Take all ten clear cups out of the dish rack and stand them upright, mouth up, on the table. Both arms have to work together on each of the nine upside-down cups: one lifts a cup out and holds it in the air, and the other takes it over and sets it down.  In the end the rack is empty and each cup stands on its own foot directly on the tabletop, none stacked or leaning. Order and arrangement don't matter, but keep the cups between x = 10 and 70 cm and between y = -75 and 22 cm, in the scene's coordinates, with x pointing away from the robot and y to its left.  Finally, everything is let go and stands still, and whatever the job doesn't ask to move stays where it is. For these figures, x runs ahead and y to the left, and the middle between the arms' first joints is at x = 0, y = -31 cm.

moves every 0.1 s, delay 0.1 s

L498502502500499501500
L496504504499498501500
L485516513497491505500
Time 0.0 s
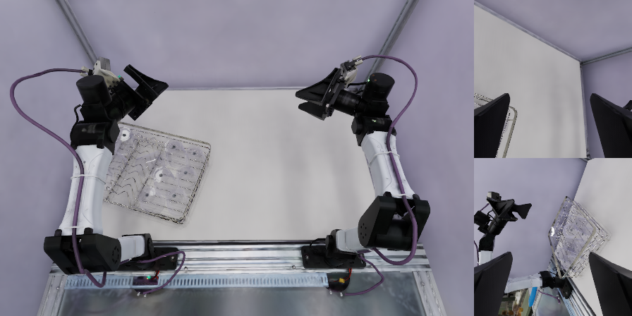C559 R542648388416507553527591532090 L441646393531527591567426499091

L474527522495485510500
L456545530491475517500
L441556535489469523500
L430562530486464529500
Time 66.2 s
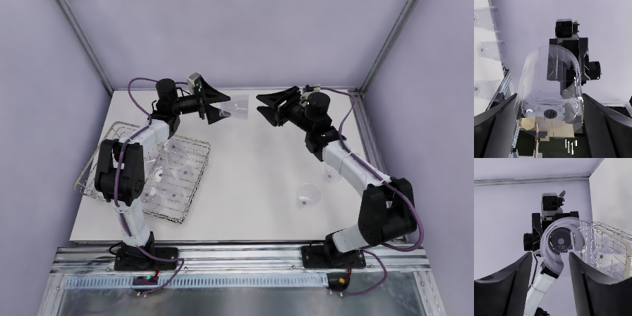C559 R515661399433510574506599491044 L493669400596502527502400503068

R501492500505500500500 L500496499
R501496500 L500496499
L500496499
L500496499
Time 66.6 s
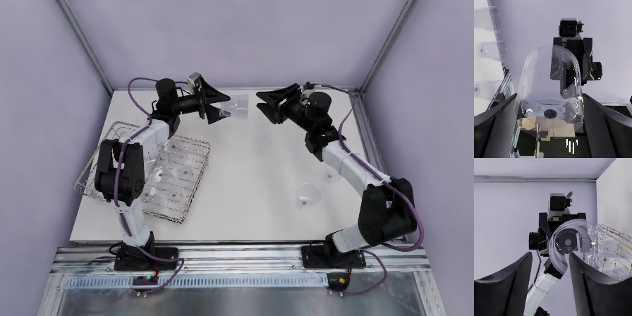C559 R515658399433506574505600497044 L493668400596502527501400503068

L500496499
L500497499
L500497500
L500498500
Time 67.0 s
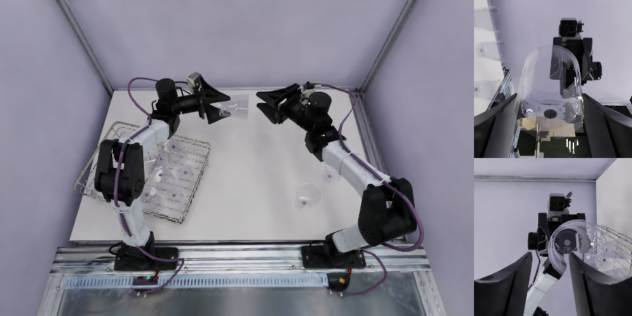C559 R515658399433506574505600497044 L493668400596502527501400502068

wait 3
R498501498 L502500499499501500490
R497501498 L505500497
R491501494499498500500 L514500491499504500490
R486502491499496500500 L522500485500506500490
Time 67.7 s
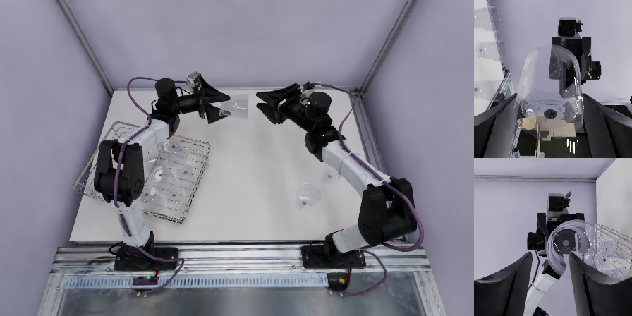C559 R515658399433506574505600497044 L493668400596502527501400502068

R484502490499496500500 L525500483500507500490
R485502490498496500500 L528500481500508500490
R491502494 L520500486500506500490
R495502497 L512500492500503500490
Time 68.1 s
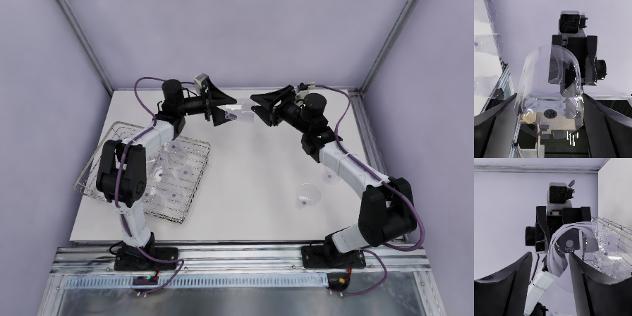C559 R510658396429506570505600498044 L500668395598502520501400502068

R498502499499500500460 L506500497
R499502499499500500460 L504500498
R499502499499500500469 L504500498
R499501499498500501493 L504501498
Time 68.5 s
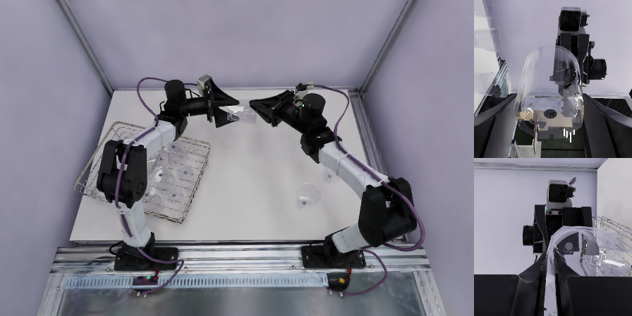C559 R510659395429506570507600498008 L500667395598502519501400506068

R499501500498500501493 L504500498503501500490
R499501499498500501493 L504500499504501500490
L504500499504501500490
L503500499504501500490
L503500499504501500490
L503500499503501500490
R499501500 L503500499503501500523
R500501500 L502500500503500500523
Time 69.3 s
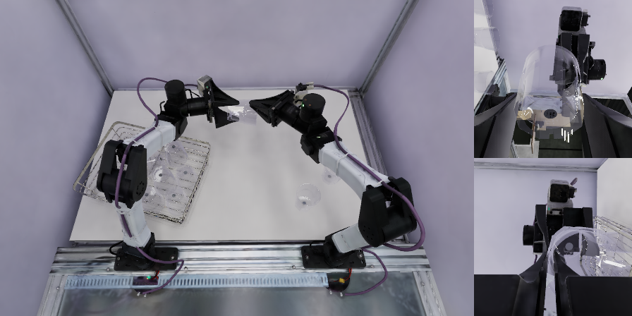C559 R510659395429506570507600498008 L500667395598502519501400506068

R507501505498502501493 L494500506503498500522
R516499511501505500494 L482501515498495500500
R528497518503508499494 L465503526494490500500
R538497524504511498494 L455503532492487500500
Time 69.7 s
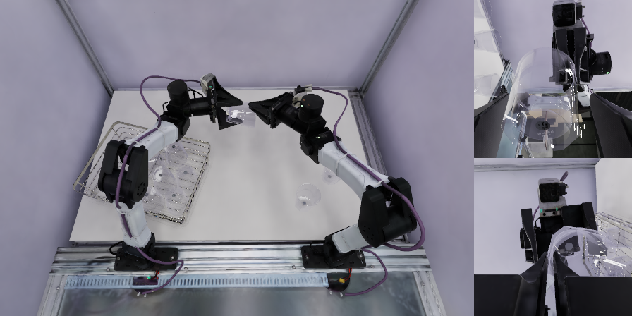C559 R510660396429509570505600492007 L501667394598500518501400495089

R537505520506511492494 L458503530493487501500
R530512513507510487494 L467504522494489502500
R522527501509508475494 L481505511500490506500
R521540494511507465494 L488506505505489510500
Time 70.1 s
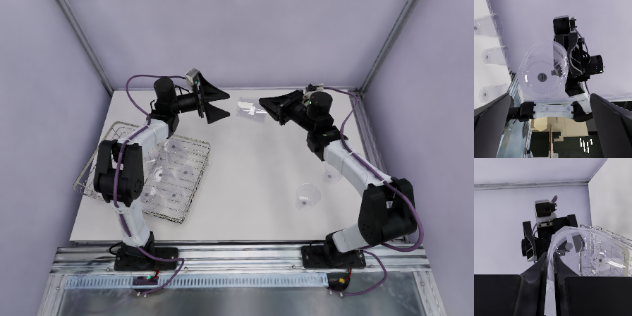C559 R518663400436512576510599492007 L492667401596501528504401490089

R525554488511506455494 L489509498512487517500
R528564485510504449494 L489513493517486522500
R532569480508501444494 L486523488519488529500
R537571477507498442494 L483536485519489533500
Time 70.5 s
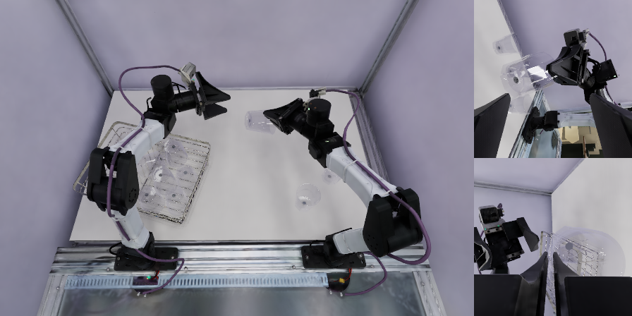C559 R523676395447529579546589498007 L491663398592506538521409464089

R544569473506495440494 L476548483517491538500
R548567471505492438494 L471556479516492540500
R552564468502488437494 L465558472515496544500
R554562466500485437494 L460557467514499546500
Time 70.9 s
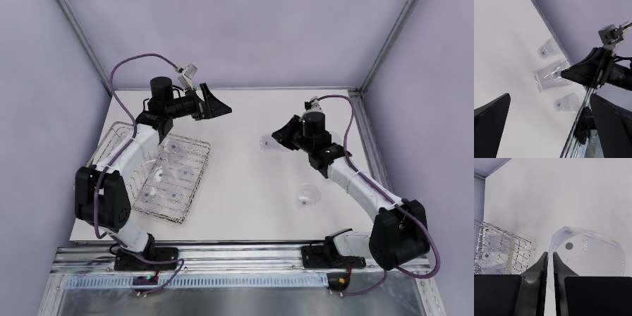C559 R531691386460548578579561503007 L488668394585521548548433444089

R553563468495483442494 L455555462514503548500
R551565470491483446494 L450556457513506549500
R541559478489486457494 L445557451510510551500
R532553484488488466494 L442556447509513552500
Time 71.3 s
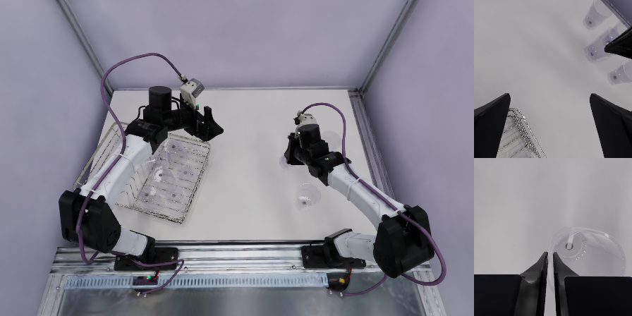C559 R543708376478568570598515516007 L478676383572544554565483426090

R523541490490492476494 L440553445506517553500
R518529494493494483494 L439552442504520552500
R515519496497496488494 L445554449497519547500
R513514498498497491494 L451557455491517541500
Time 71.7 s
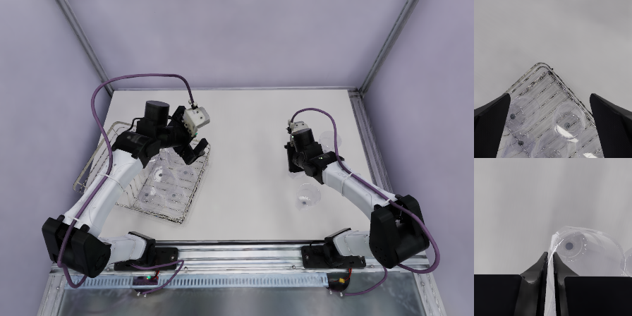C559 R546716374485576563598503520007 L465682370557564552547527416090

R512513498498498492494 L464562468482511531500
R511512499499498492494 L473565476476505523500
R511512499499498492494 L481561482475500515500
R511512499499498492494 L485555483475496511500
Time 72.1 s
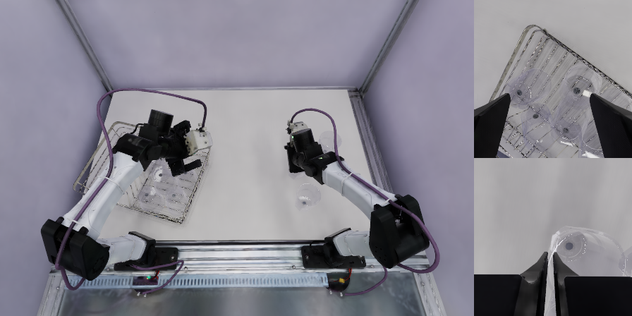C559 R547716374485576563598502521007 L459693367545579541527532409090

R510511499499498493494 L487541482479494507500
R507507501500499495494 L488530481482493504500
R503502502 L489524481484493503500
R501499503 L489521481485493502500
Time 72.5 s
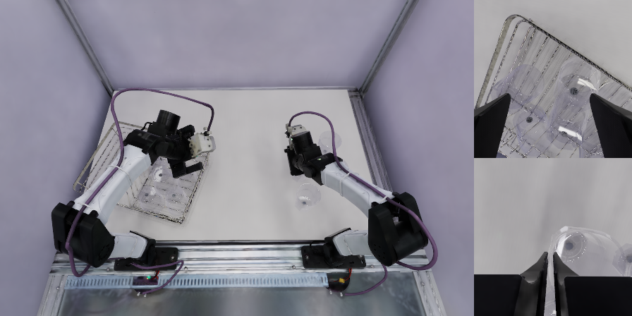C559 R549719373489578561597496523007 L458698367542583536524528407090

R500498503 L489521481485493502500
R499498502 L489521481485492502500
R499499501 L490520482486493502500
L492516484489493501500
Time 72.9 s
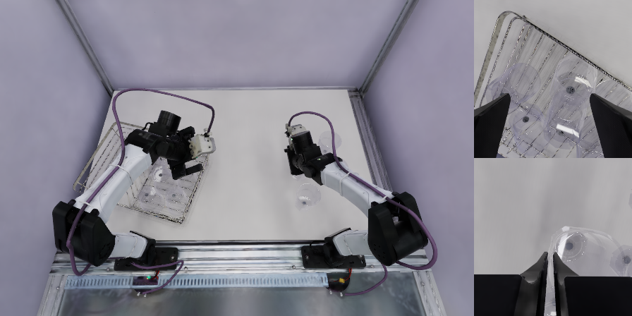C559 R549719373489578562597495523007 L458700366540585533524525406090

L494509489492495500500
L496503494496496499500
L498499499
hold
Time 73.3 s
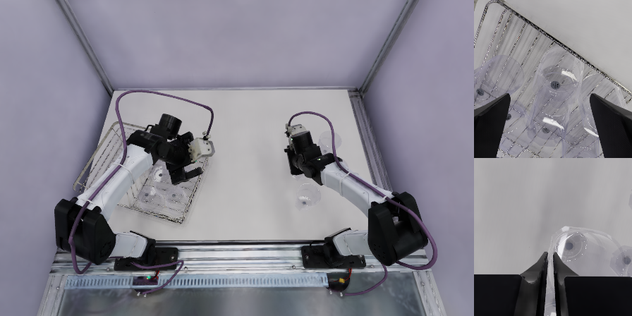C559 R549719373489578562597495523007 L456704362538589527528516406090

L502498502
L502498502
L502498502
L502498502
L501498502
L501498502
L501498502
L502498502
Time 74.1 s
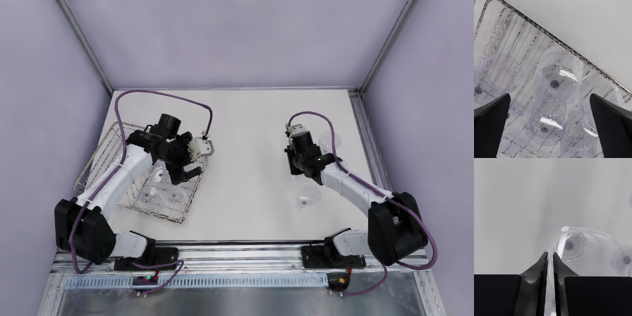C559 R549719373489578562597495523007 L456704362538588527530516406090

L502499502
R500501500499499500494 L501502502500501501500
R500502500 L501505501
R500508499497499499494 L501518501494501503500
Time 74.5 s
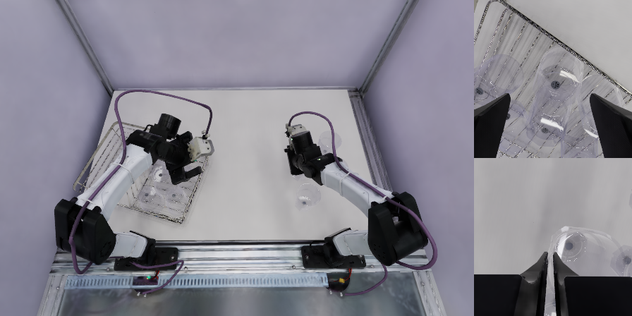C559 R549719373489578562597495523007 L456704362538588527530516406090

R500513498495500499494 L501531502489501505500
R501517498494500498494 L500543500484501506500
R501517497493500498494 L500546498483501507500
R500512498495499499494 L499533497488501505500
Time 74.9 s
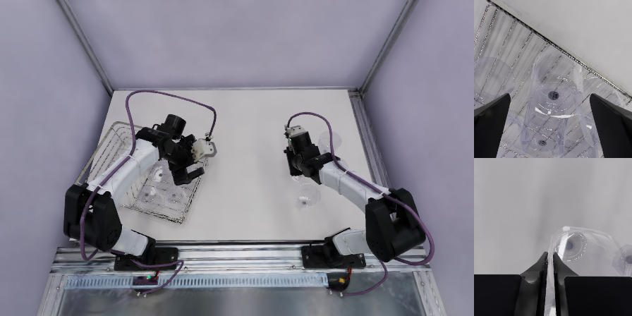C559 R549723373491580559597495523007 L456714362534593515529505404090

R500507499497499499494 L499521497492501503500
R500507499497499499494 L499510497496501502500
R500507498497499500494 L499506497497501501500
R500507499497500500494 L499505497
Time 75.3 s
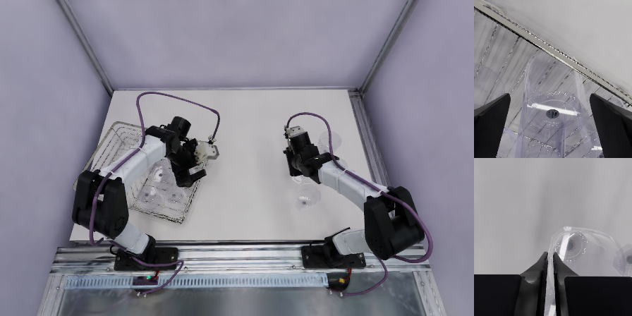C559 R549723373491580559597495523007 L456718362532594510529501404090

R500507499497500500494 L499505497
R500507498497500500494 L499504497
R500507498497499499494 L499504497
R501506498497499500494 L499503497
R501506498497499500494 L499502498
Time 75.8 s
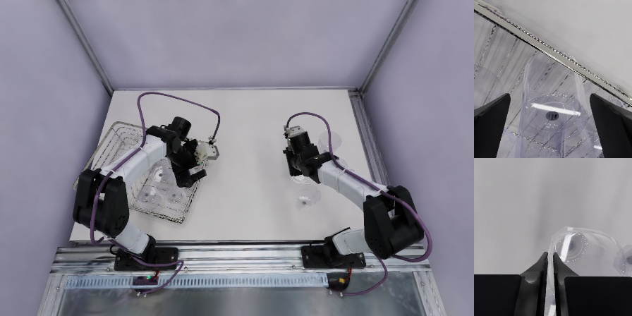C559 R549723373491580559597495523007 L456719362532594509529499404090

R501506497497500500494 L499501498
R501506497497500500494 L499500498
R500506497497500500494 L499500498
R500506497497499499494
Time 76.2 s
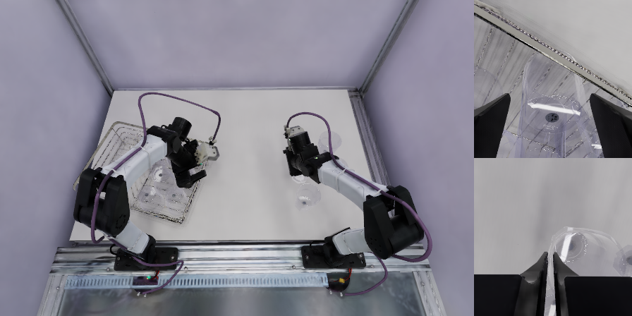C559 R549723373491580559597495523007 L456719362532594508528499404090

R501506497497499499494
R501506497497499499494
R501506497497500500494
R500506497497500500494
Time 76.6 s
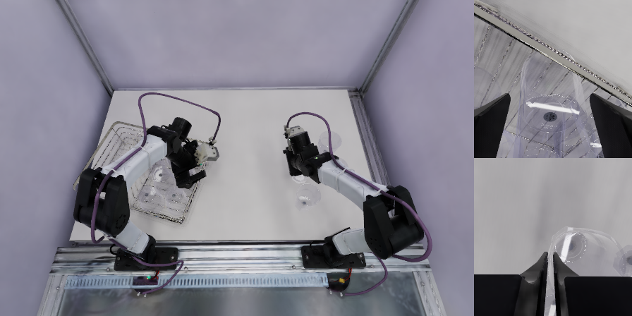C559 R549723373491580559597495523007 L456719362532595508528498404090

R500506497497500500494
R500506497497499500524 L500499501501500500460
R500505497497499500524 L500499501501499500460
R500494499501499501521 L500499501501500500460
R499479501506499503500 L500499501501499501460
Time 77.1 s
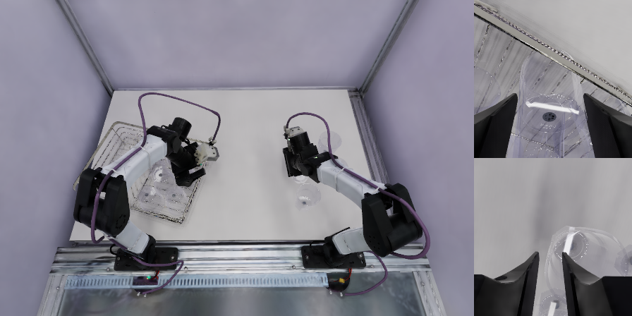C559 R549724373491581558597495523029 L456719361532595507528498404073

R499454502515500506500 L500496501502499500460
R499434502522500509500 L499494502503499500460
R500426499524500510500 L498478504509498498490
R502431495523500510500 L496462505515498495490
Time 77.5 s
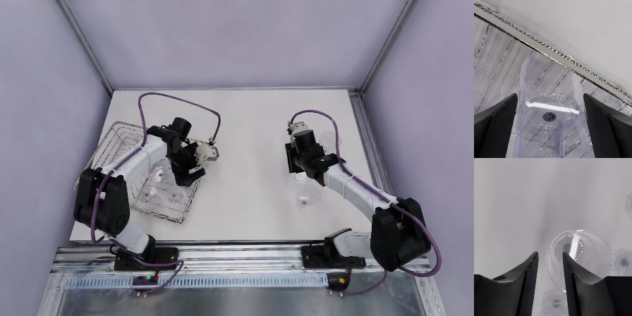C559 R549708375484568571597499522029 L456719361532594508528498404073

R500453496515501509500 L494436503525497492490
R498470498509501509500 L493419499531497490490
R491482505504503513500 L493413490534498489490
R486483511502504518500 L492415483534499489490
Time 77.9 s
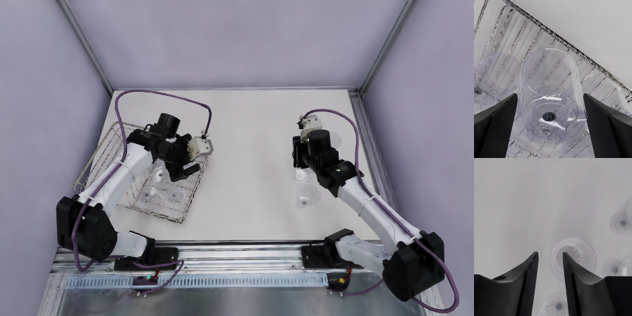C559 R549697374480557579598504521029 L455697362541585535531523408073

R479477518503506524515 L494427482529497487490
R475471523504507528515 L498437484524495486490
R472462526506507531511 L512449497514491476490
R472456528507507533500 L526454510506488467490
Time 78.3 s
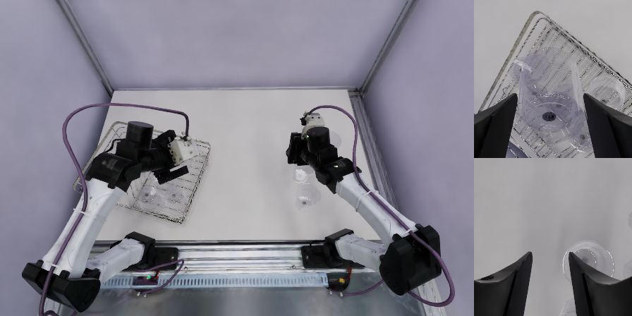C559 R544697378475556579596524514044 L453677355549566557538543418073

R473454528506506534500 L543454527497486455490
R474454527506505534500 L553450539491485446490
R474453526505504534500 L560448548485487441490
R474452524505503533500 L561444552481488439490
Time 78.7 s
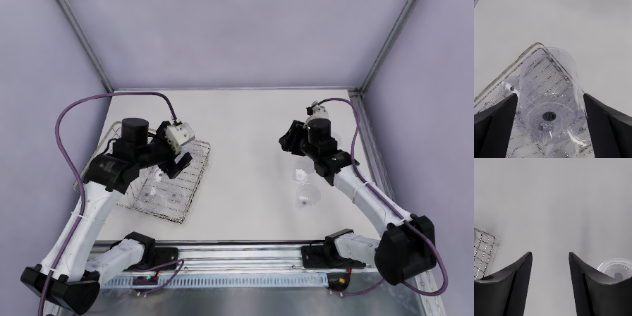C559 R538691385467548582587549506044 L464672361563552558561513422073

R475450524505503533500 L559440550478492440490
R477450523505502533500 L557434545478495440490
R479450522504501533500 L552431539477499442490
R480449521504500532500 L547434535475503445490
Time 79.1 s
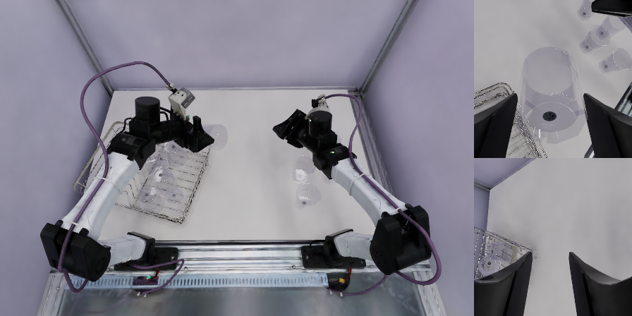C559 R533685390460540583572569502044 L477668374576537554565464433073

R481448519504500532500 L540439530472507449490
R481447518504499531500 L533442526470510452490
R483447517503498531500 L526448520469512457490
R485447516503497530500 L521453516469515461490
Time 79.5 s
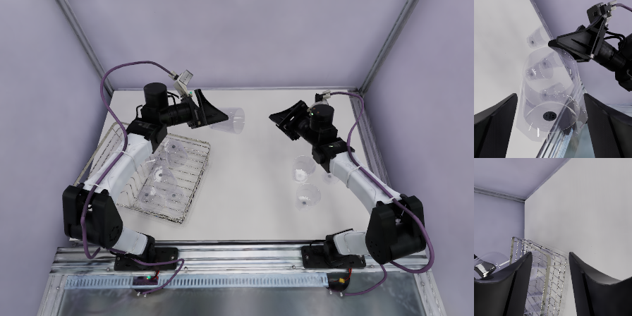C559 R529677397452529583548588497044 L490662386589516542534415460073

R486448514502496530500 L514466516471515468490
R486448512502495529500 L509478518473514474490
R482450507502493528500 L504495522478510482490
R477451503502492526500 L502507525483506488490
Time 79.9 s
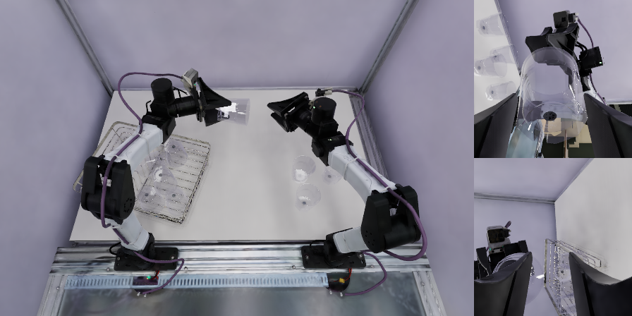C559 R526670401445520581525597493044 L493664394596505529508401493073

R473456495502490521500 L501506521491503492490
R469460490503489517500 L500502518496501495490
R471465488505490511500 L500490510502500496490
R475470488506491508500 L500481506506500496490
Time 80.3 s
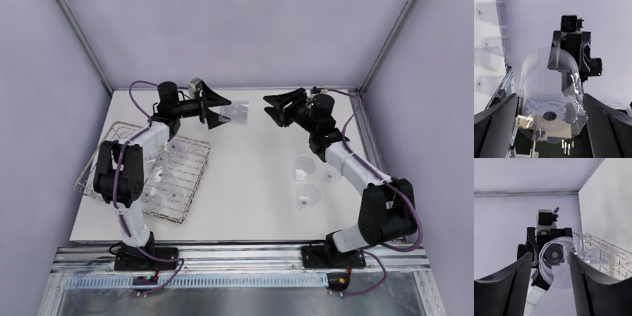C559 R519665401437513577509599491044 L493673399596507526504401509073

R485474492506494505500 L500478504508500497490
R491476495506496504500 L500478504508500497490
R493477496506498503500 L500480504508499497490
R494477497506498502500 L500482504508499497490
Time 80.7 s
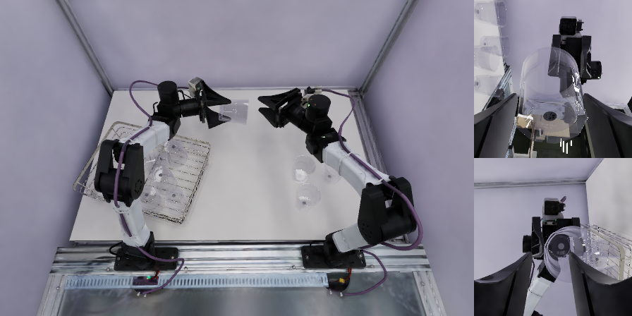C559 R517664400435511575507599491044 L493671399596505526503400508073

R494478497506498502500 L500485503507499498490
R494478497506498502500 L500488503505499499490
R495481497506498502500 L500493502
R497487497504499501500 L500498501
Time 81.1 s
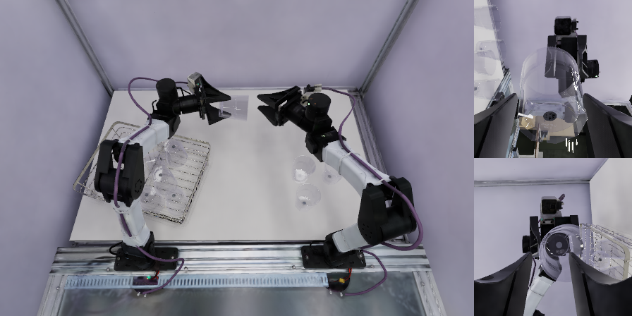C559 R516661400434508574506600494044 L493667400596502526501400502073

R499492497
R500495498
R500496498
R501496498
